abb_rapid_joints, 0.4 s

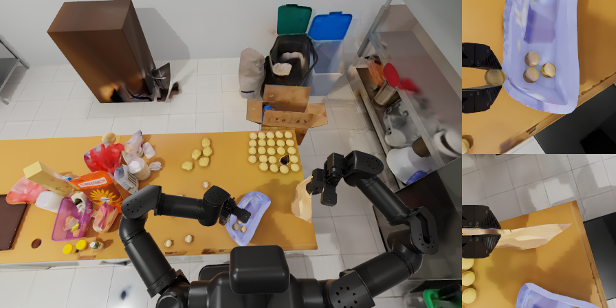R joints -93 -73 84 -102 -9 -42 102, 393 -312 240, 0 0 -100, 27 96 0, 9. L joints 74 143 67 -133 25 57 -58, 318 88 101, 0 1 -100, -83 56 1, 26. Camera 53 54 1228, 49 0 -87, -4 -100 -2
T_ROB_R: MoveAbsJ [-93.0,-73.0,84.3,-101.9,-9.3,-42.2,101.8], vmax, fine, tool0;
T_ROB_R: g_MoveTo 8.7;
T_ROB_L: MoveAbsJ [73.6,142.9,67.1,-133.0,25.4,57.1,-58.4], vmax, fine, tool0;
T_ROB_L: g_MoveTo 25.9;

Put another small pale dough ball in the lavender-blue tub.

T_ROB_R: g_MoveTo 0.0;
T_ROB_L: MoveAbsJ [80.4,161.6,76.0,-122.6,29.9,66.6,-57.5], vmax, fine, tool0;
T_ROB_L: g_MoveTo 20.3;
